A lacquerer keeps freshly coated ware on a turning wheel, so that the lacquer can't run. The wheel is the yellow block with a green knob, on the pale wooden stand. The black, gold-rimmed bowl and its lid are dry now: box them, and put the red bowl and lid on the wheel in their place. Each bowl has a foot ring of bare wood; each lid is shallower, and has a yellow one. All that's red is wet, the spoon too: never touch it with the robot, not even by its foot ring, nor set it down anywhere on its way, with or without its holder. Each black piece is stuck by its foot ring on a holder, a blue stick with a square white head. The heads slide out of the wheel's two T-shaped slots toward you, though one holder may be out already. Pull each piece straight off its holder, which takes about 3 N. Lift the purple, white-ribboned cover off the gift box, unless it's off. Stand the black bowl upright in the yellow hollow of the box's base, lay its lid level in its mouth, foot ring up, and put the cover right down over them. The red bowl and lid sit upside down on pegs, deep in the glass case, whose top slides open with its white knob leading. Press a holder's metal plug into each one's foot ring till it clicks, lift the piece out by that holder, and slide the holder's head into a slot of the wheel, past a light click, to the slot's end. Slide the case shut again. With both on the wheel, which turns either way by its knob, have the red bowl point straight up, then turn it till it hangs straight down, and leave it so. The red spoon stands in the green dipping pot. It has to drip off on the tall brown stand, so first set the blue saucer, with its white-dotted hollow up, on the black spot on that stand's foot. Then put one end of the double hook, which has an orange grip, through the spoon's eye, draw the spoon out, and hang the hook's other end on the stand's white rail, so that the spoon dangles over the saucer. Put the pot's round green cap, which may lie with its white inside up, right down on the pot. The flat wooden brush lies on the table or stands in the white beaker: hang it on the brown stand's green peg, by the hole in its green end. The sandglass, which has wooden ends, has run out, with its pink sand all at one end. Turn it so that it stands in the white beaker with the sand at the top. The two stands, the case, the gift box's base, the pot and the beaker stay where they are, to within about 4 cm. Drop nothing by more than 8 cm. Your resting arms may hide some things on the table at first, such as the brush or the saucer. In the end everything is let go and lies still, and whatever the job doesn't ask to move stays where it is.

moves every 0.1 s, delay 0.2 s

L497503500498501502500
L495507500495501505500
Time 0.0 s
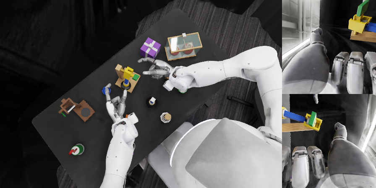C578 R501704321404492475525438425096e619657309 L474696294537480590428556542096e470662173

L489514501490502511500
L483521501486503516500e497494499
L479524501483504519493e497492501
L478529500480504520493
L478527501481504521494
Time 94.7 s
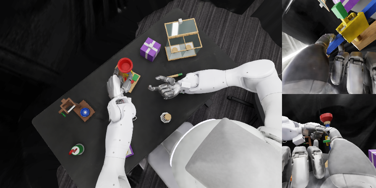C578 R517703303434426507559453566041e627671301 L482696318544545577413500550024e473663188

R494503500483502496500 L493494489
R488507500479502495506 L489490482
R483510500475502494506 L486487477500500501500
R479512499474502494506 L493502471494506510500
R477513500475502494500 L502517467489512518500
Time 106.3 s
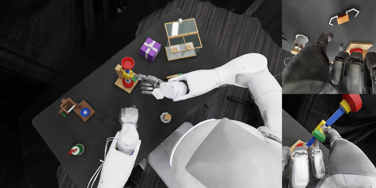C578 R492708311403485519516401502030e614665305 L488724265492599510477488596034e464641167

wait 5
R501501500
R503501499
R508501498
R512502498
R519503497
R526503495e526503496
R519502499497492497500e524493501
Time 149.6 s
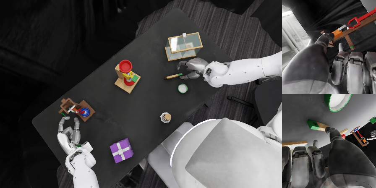C578 R558735327451587489524501403042e648641305 L415703259516526595402518512028e470656152

R490516497
R493511498
R496507499500500500476
R498504499500500500476
R499502500500500500476
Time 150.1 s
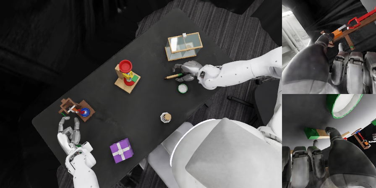C578 R554743326451587489524501403033e642646307 L415703259516526595402518512028e470656152

R500500500500500500486
R500500500500500500493
R500500500500500500493
R500500500500500500493
R500492500
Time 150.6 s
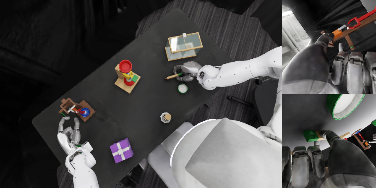C578 R553743326451587489524501403010e641647307 L415703259516526595402518512028e470656152

R500485500
R500483501
R500483501
R500490501
R501497501
hold
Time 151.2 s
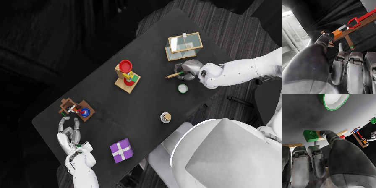C578 R553736326451587488524501403010e644643306 L415703259516526595402518512028e470656152

hold
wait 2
R494497497500500502493 L506498499502499498500
R489495493501499503493 L512497498504498496500
R477488486503496508493 L526493495508496490505
R467482480505495512493 L538490494511494485505
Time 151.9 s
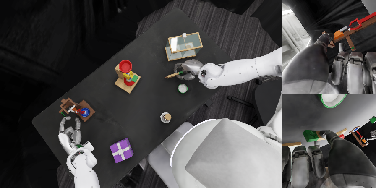C578 R552735325450586489525502403010e644643307 L417703259516523596403520511028e470656150

R460478475506494514493 L544486494512492483505
R457476473506493515493 L549481495514492482500
R455476473506493514493 L548478496514493483505
R454476473505494514493 L547476498514494484500
R454475473505494514493e478522499 L546487505515494484505e513526496
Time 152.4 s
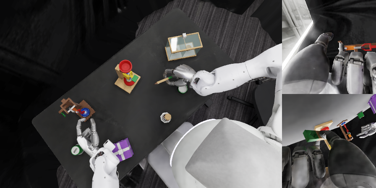C578 R532724313432573490533518407010e636648309 L439694257507497600412546508034e474657141

R454476473506494514493e478525497 L546499511515494483500e529555499
R455478474505496512493 L542513515514494483505
R453476474504496510493 L536522517513494484500
R453476474503496509493 L525516514509497489500
R453477474503496508493e472524490 L515509509506498494500
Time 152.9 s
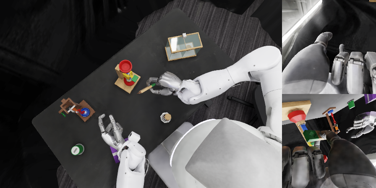C578 R508712299418556489536535414010e622658308 L462693262491470595427567514041e485675140

R452477474504496508493e472527486 L506503504503499498500e519516503
R453479475503496508493 L503501501
R457479476502496507493
R460480477503497507493
R472487484502498505493e483519484 Le514509498
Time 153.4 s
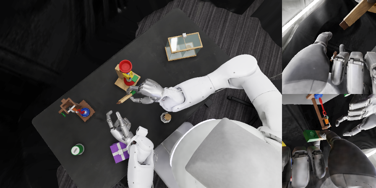C578 R482700285411544486536546419010e605667304 L468696265486464592433572518041e497688143

R484492490501498503493e496521484 Le518511498
R494498497
R498498499
hold
hold
